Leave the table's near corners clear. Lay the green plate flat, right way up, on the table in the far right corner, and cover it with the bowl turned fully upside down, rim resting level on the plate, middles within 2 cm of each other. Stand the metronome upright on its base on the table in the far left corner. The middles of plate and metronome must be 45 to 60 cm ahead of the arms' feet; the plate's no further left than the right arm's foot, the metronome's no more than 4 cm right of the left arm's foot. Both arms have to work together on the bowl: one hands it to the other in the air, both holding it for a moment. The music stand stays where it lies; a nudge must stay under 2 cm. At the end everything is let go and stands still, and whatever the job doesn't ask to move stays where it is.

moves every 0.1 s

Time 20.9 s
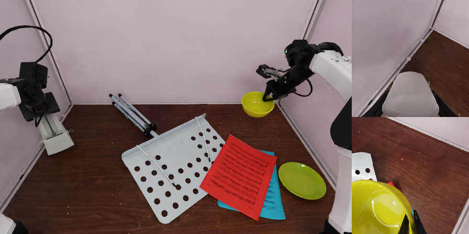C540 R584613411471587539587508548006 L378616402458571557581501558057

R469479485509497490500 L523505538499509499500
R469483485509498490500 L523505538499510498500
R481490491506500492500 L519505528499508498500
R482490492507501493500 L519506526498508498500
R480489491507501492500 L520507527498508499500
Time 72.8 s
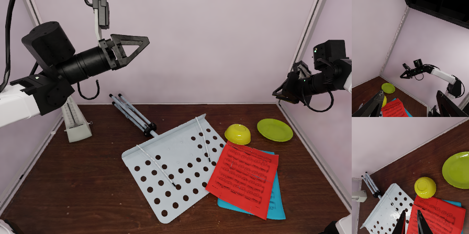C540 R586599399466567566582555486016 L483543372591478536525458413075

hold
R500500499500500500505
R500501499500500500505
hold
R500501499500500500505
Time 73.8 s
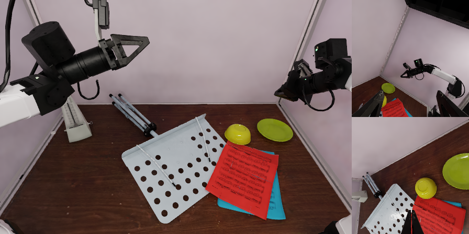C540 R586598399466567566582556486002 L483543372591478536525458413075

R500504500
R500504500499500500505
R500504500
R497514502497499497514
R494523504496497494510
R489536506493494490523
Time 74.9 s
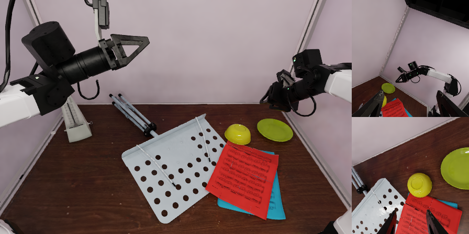C540 R581612401471577556590542489041 L483543372591478536525458413075

R489542508493492488517
R489542509493492487517
R491535508494493489511
R489538509493493488516
R490534510495493488516
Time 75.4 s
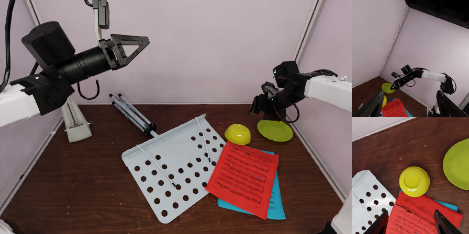C540 R577626402476585547595530493068 L483543372591478536525458413075

R491527510496493489510
R490526510496493490523
R492522510497494491522
R493519509497495491514
R494518507497495492500
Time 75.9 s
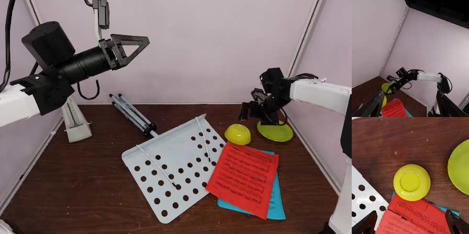C540 R574635404482589541598521498094 L483543372591478536525458413075

R495516506497496493500
R497511505498497495500
R497510505498497495500
R496510505498497495500
R494512505497496495500
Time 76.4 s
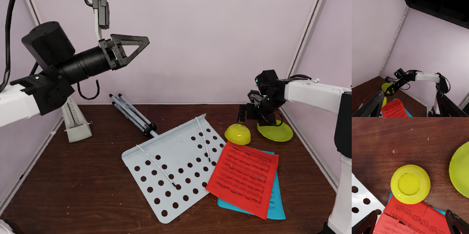C540 R573638406485590540599517500094 L483543372591478536525458413075

R494514504497496495500
R495513503497497495500
R497510502497497496500
R497507502498498497500
R498505502498498498500
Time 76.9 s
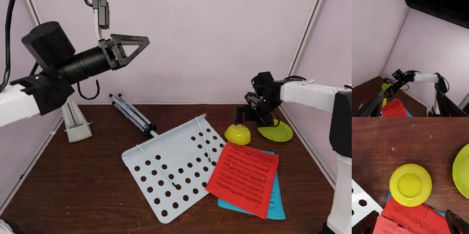C540 R573641406486591538599514502094 L483543372591478536525458413075

R498505502498498498500
R498505502498498498500
R498504502
R498505501
R499504499
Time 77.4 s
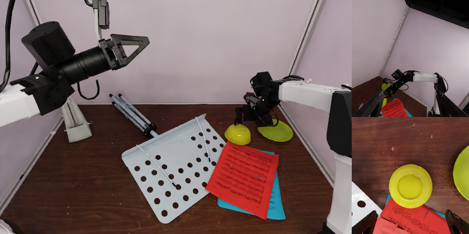C540 R572642407487592537599513503094 L483543372591478536525458413075

R499502499
hold
hold
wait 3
R499508502502501499500
R497516505503501499500
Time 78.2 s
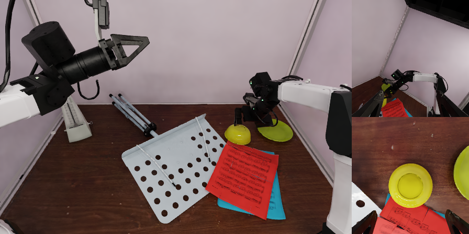C540 R572642407487592537599512504094 L483543372591478536525458413075

R496524507503500498500
R497530506
R499527503
R500521503501501499500
R500516503
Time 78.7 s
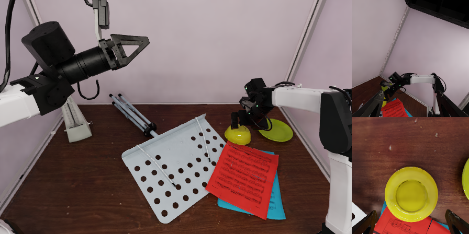C540 R571648409489592538599510505094 L483543372591478536525458413075

R500514503
R500516501
R501517500
R501517500
R500517500
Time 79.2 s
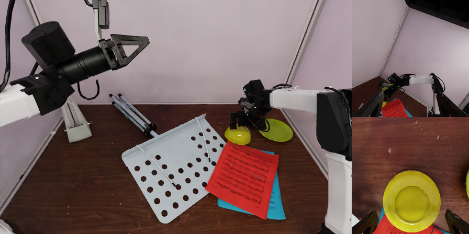C540 R570651411489591539599510505094 L483543372591478536525458413075

R500517500
R500515499
R501512499
R501509498
R501508497
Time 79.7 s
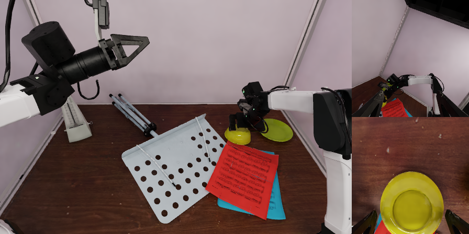C540 R570653412489591539599510505094 L483543372591478536525458413075

R501508497
R501508497
R501507497
R501505497
R501503499
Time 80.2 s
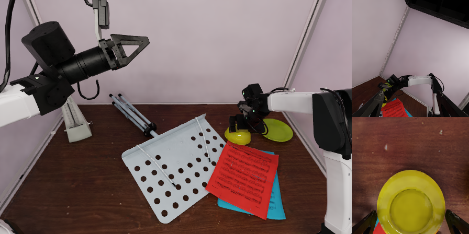C540 R570655411489592539599510505094 L483543372591478536525458413075

hold
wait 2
R500503499
R500506499
R500505499
R500505498
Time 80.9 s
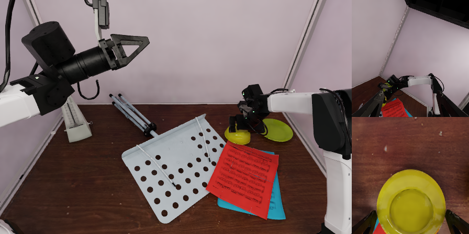C540 R570655412489591540599510504094 L483543372591478536525458413075

R500504497
R500504497
R500504497
R500504497
R500504497499500500495
R500504497499500500495
R500504497498500500495
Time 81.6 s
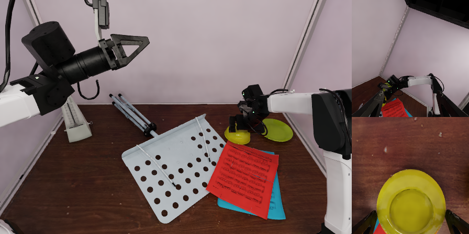C540 R570656412489591541599510504094 L483543372591478536525458413075

R500504496498500500505
R500503496
R500503496
R500503496
R500503496
R500503496
R500503496
R500503496
R500503497
R500502497
R500502498
R500502498
R500502498
R500502498
R500502498
R500502498
R500502498
R500502498
R500502498
R500497498
R500493498
R501488498
R501483498500500499500
R502481498502501497500
R502478499504500496500
R502476499505500496500
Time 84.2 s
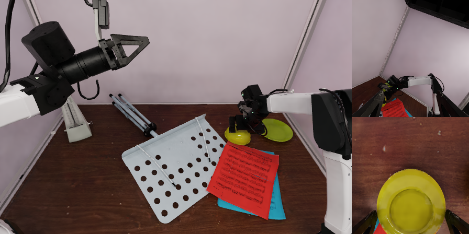C540 R570656411491591540600508503093 L483543372591478536525458413075

R503473500506500495500
R503470501508500495500
R504468503509500495500
R504466505511500496500
R504464508512500496500
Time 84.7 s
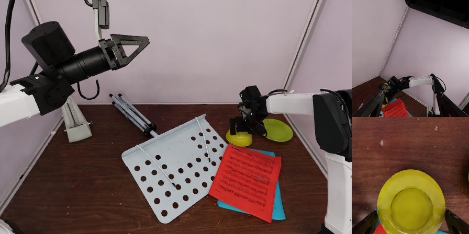C540 R571655408496592540600503502092 L483543372591478536525458413075

R503465511512499497500
R502465514512499498505
R501465515511499499500
R501466514511499500500
R501465515511499500500
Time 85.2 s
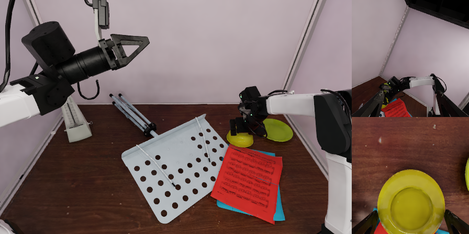C540 R571655407498592540600501502091 L483543372591478536525458413075

R501465515512499500500
R501467515511499500500
R500471515511499500505
R499480514508500501500
R499489512506500501505
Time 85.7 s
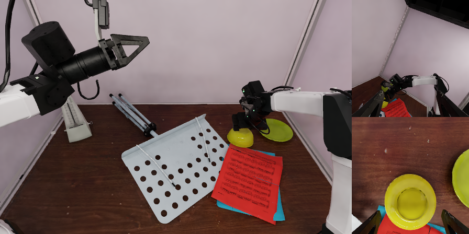C540 R572648409499589546600500503083 L483543372591478536525458413075

R500500500500500500505
R500500500
R500501499499500500505
hold
R500500499499500500505
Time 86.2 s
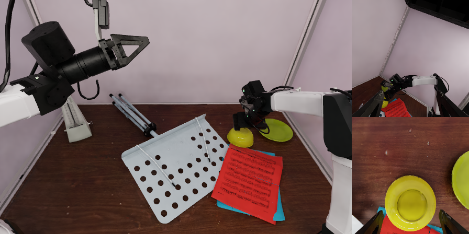C540 R572648409499588547600500504076 L483543372591478536525458413075

R500501499499500500505
hold
R500501499499500500505
hold
R500500499499500500505
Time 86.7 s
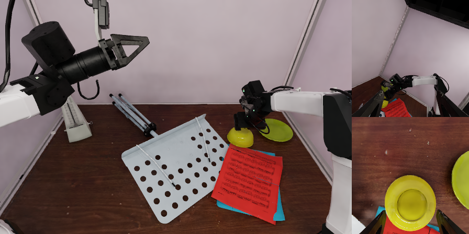C540 R572648409499589546600499504069 L483543372591478536525458413075

R500500499500500500505
hold
R500500501500500501505
hold
R500500501500500500505
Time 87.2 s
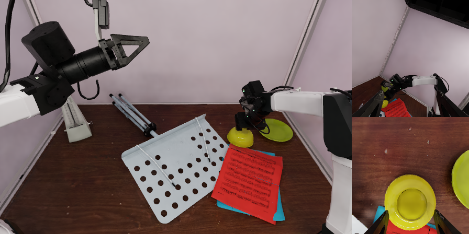C540 R572648409499589546600499504061 L483543372591478536525458413075

R499500500500500500505
R499500500
R500500501500500501505
hold
R500499501500500500505
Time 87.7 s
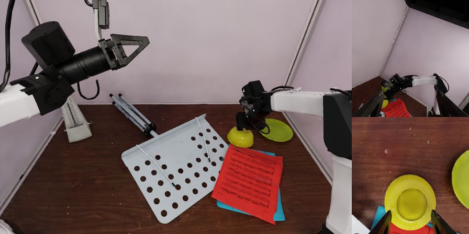C540 R572648409499589546600499504054 L483543372591478536525458413075

R499500500500500500505
hold
R500501500500500500505
hold
R500501500500500500505
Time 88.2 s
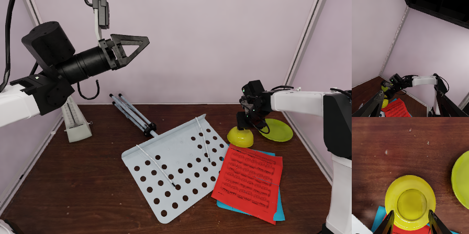C540 R572647409499589546600499504047 L483543372591478536525458413075

R500501499500500500505
hold
R500501499500500500505
hold
R500501499500500500505
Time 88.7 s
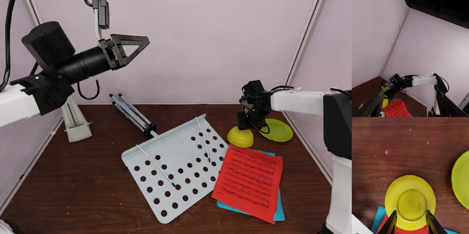C540 R572647409499589546600499504039 L483543372591478536525458413075

R500501499500500500505
hold
R500501499500500500505
hold
R500501499500500500505
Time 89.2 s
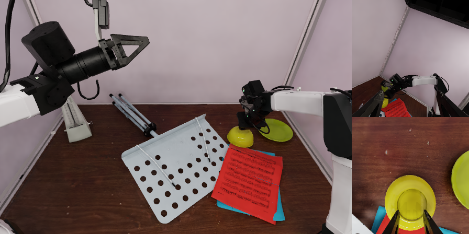C540 R572647409499589546600499504032 L483543372591478536525458413075

R500501500500501500505
hold
R500501499500500500505
hold
R500501499500500500505
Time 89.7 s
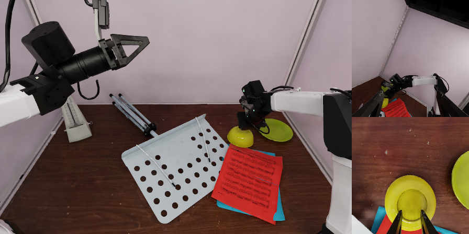C540 R572648409499589547600499504025 L483543372591478536525458413075

R500500499500500500505
hold
R500500500500500500505
hold
R500499500500500500505
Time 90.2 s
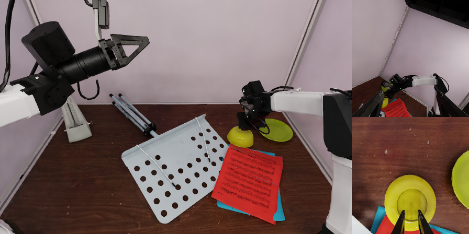C540 R572648409499589546600499504017 L483543372591478536525458413075

R500499500500500500505
hold
R500499500500500500505
hold
R500499500500500500505
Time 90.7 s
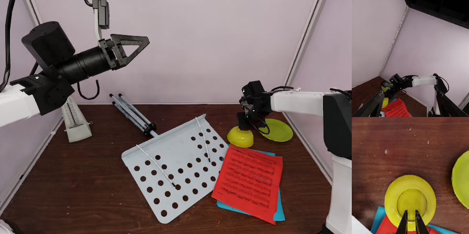C540 R572648409499589546600499504010 L483543372591478536525458413075

R500499500500500500505
hold
R500499500500500500505
hold
R500499500500500500505
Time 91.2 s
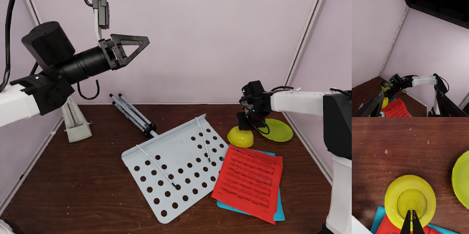C540 R572648409499589546600499504003 L483543372591478536525458413075

R500499500500500500505
hold
R500499500500500500505
hold
R500499500500500500540
R500499500500500500540
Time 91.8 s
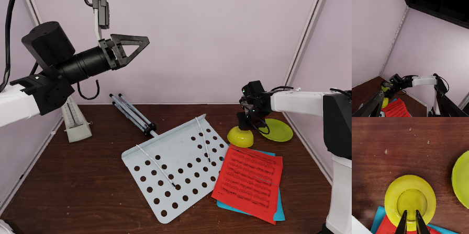C540 R572648409499589546600499504012 L483543372591478536525458413075

R500500500500500500540
R500499500500500500540
R500499500500500500540
R500499500500500500533
R500499500500500500515
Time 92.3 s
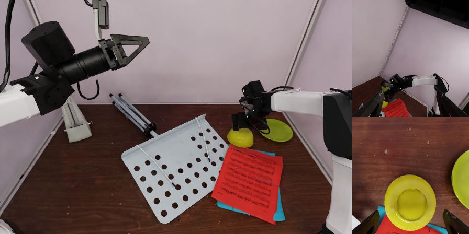C540 R572648409499589546600499504091 L483543372591478536525458413075

R500499500500500500508
hold
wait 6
R500500501498500501500
R500501501496500501500
R500501502493500502500
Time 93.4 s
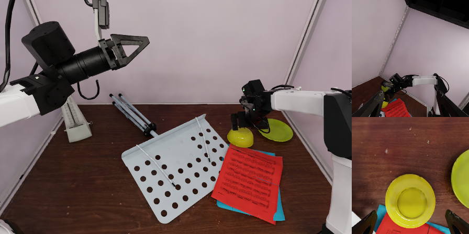C540 R572647408499589545600499504094 L483543372591478536525458413075

R500505501491500502500
R501513498488499502500
R502524494486499502500
R505529493484500501500
R507528493484500501500
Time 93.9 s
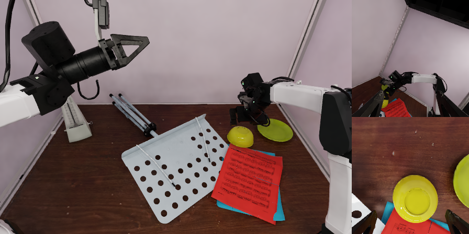C540 R569643410495592540600503506094 L483543372591478536525458413075

R507524496485500501500
R507523495485500502500
R507524494485500501500
R507525493484499501500
R507527493484499501500
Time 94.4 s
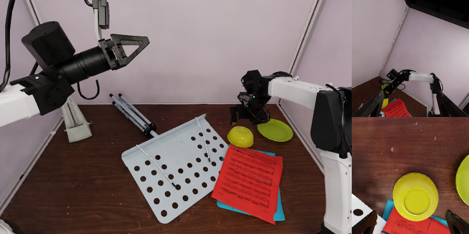C540 R570643411492595530600506505094 L483543372591478536525458413075

R506527493485499501500
R506530491487499501500
R505532491489499500500
R505533492491499500500
R505535494493500500500
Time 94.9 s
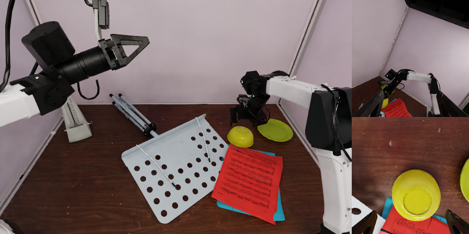C540 R570646410491597524600508505094 L483543372591478536525458413075

R505533494493500500500
R505536494493500500500
R505536495493500500500
R505537495493500500500
R505538494493500499500
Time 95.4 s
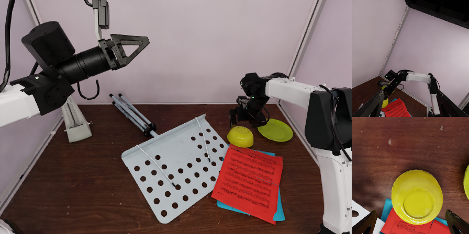C540 R570648410491597524600508505094 L483543372591478536525458413075

R505539493493500499500
R506537494494500499500
R505534494494500500500
R505532495494500500500
R505529495494500500500
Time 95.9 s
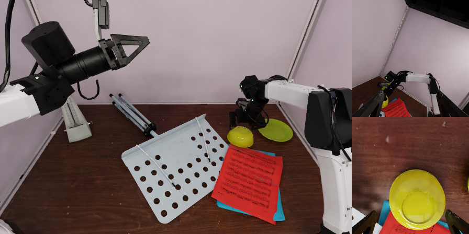C540 R570650410491597524600508505094 L483543372591478536525458413075

R505529494494500499500
R505529494493500499500
R505527494494500499500
R504518495496500500500
R501512495497500501500
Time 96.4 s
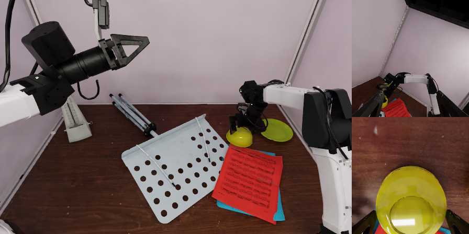C540 R571656409492598520600507505095 L483543372591478536525458413075

R499505497
R499504496
R499504496
R499504496
R499504496
R499504496
R499504496
R499504496
R499504496
R499504496
R499504496498500500491
R499503496498500500491
R499503496498500500491
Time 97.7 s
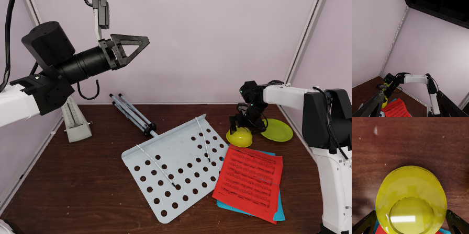C540 R571656409492597521600508505095 L483543372591478536525458413075

R499503496
R499503496
R499503496
R499503496
R499503496
R499503496
R499503496
R499503496
R499503496
R499503496
R499503496
R499503496
R499503496
R499503496
R499503496
R499502498
R500501500500500500490
R500498501
R499496502
R500493501
R500490502
R499487503
R499485503
R499485503
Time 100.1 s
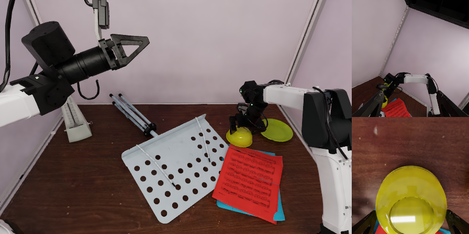C540 R571656409492598520600508505095 L483543372591478536525458413075

R499485503
R499485503
R499485503
R500486504
R500487505503501500490
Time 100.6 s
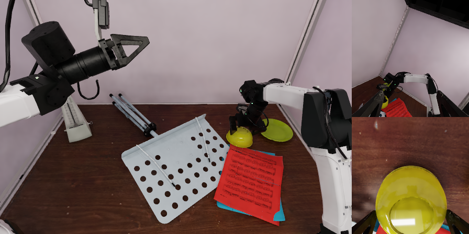C540 R571655407491598516600508504095 L483543372591478536525458413075

R501489507505501500490
R501490509506501500490
R501490510506501500490
R500491509505501500490
R500491508505500500490
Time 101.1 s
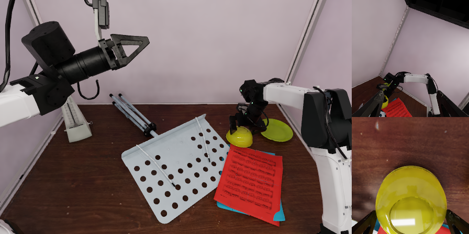C540 R571655408491598517600509505095 L483543372591478536525458413075

R501491506504500500490
R501492505503500500490
R501492503
R501493502
R501493502
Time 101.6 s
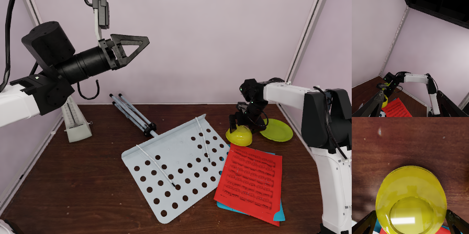C540 R571654409491598519600509505095 L483543372591478536525458413075

R501495501
R501497500
hold
R501502498
R501502498
R501502498
R501502498
R501502498
R501502498
R500502498
R500502499
hold
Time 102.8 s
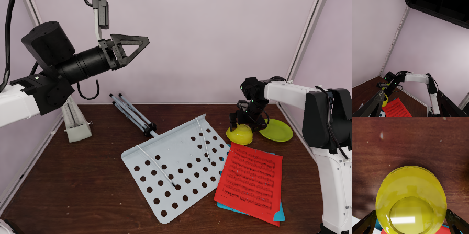C540 R571653409491597520600509505094 L483543372591478536525458413075

R502497500501500498490
R503492501502500496490
R505487502503500495490
R506483503504499494490
R510481505505499494490
R515481507504500495490
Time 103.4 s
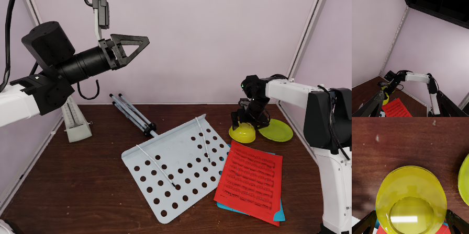C540 R574650410496597522600503504094 L483543372591478536525458413075

R522487508503501496490
R528492509502502497490
R532497508501502498490
R531499507501502499490
R528499508
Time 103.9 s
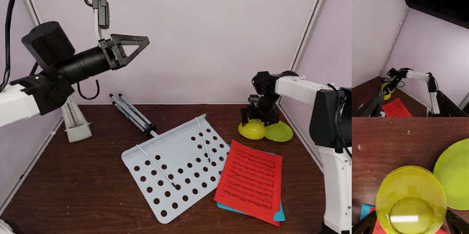C540 R585647412499597524600501500094 L483543372591478536525458413075

R526499509501501500490
R525499510
R525501510500501500490
R525506508
R524511507498501501490
